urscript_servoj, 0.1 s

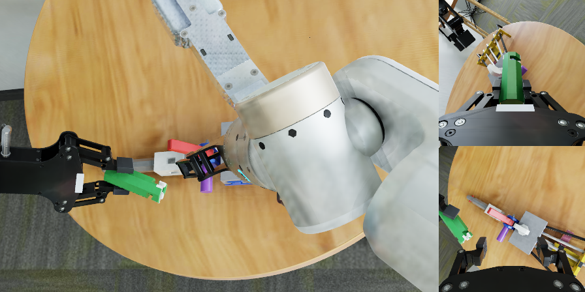R joints 75 36 -88 -89 106 45 -18, 484 -20 143, 27 48 -83, 57 -78 -26, 60. L joints -76 45 113 -69 -8 -48 -15, 456 106 115, 10 -84 -54, -62 37 -69, 22. Camera 309 -208 715, 28 31 -91, 10 -95 -29
servoj([1.3045, 0.6268, -1.5293, -1.5516, 1.8498, 0.7800, -0.3222]) # right
rq_move(36) # right
servoj([-1.3321, 0.7863, 1.9764, -1.1958, -0.1331, -0.8381, -0.2658]) # left
rq_move(174) # left

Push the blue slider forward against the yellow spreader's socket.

servoj([1.2924, 0.5177, -1.4860, -1.4612, 2.0355, 0.8220, -0.5858]) # right
rq_move(35) # right
servoj([-1.3392, 0.8043, 2.0169, -1.1589, -0.3401, -0.8283, -0.4025]) # left
rq_move(255) # left
